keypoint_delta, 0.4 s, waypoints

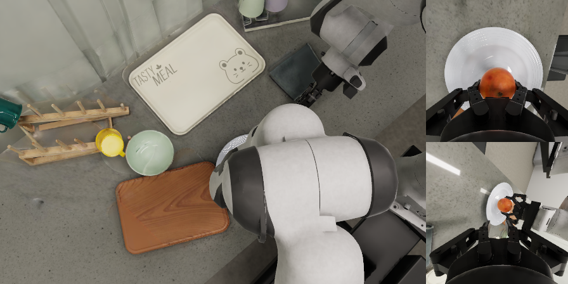R 226 1057 386, -56 63 -54, -29 -76 -59, 36. L 119 1160 239, 1 100 -2, 68 -3 -74, 66. Camera 1208, 0 96 27, 100 0 0

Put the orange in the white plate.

R512594476486470469482466499 L499503502471503536523498476
